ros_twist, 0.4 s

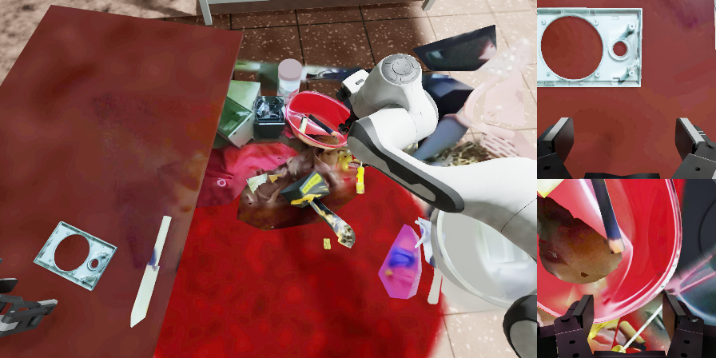R 783 -129 163, 20 -7 -98, 45 -88 15, 52. L 377 565 418, -1 0 -100, -46 -89 1, 74. Camera 393 170 873, 32 -3 -95, -8 -100 0

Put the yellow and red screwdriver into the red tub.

right_twist: {linear: {x: -0.146, y: -0.062, z: -0.017}, angular: {x: 0.18, y: 0.19, z: -0.80}}
right_gripper: {position: 0.052}
left_twist: {linear: {x: 0.000, y: 0.000, z: 0.000}, angular: {x: 0.00, y: 0.00, z: 0.00}}
left_gripper: {position: 0.074}
